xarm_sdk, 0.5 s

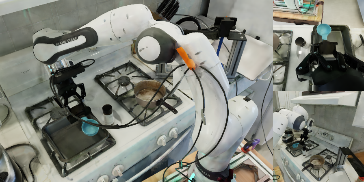R 464 348 121, -54 -8 -84, -13 99 -2, 54. Camera -271 481 884, 63 -37 -68, -51 -86 0
arm.set_servo_cartesian([463.9, 347.9, 121.1, -178.9, -33.0, -173.4])
arm.set_gripper_position(517)

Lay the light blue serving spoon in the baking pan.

arm.set_servo_cartesian([459.9, 376.0, 59.7, -181.9, -38.3, -170.9])
arm.set_gripper_position(130)
